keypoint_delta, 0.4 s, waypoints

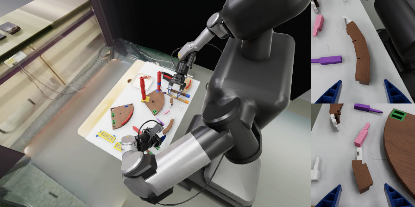R 127 863 584, -30 63 -72, -92 1 39, 54. L 33 854 299, 59 63 51, 67 -2 -74, 53. Camera 910, 0 86 51, 100 0 0

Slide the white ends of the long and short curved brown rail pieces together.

R500500500496500502504500499 L498507507505501485506501497
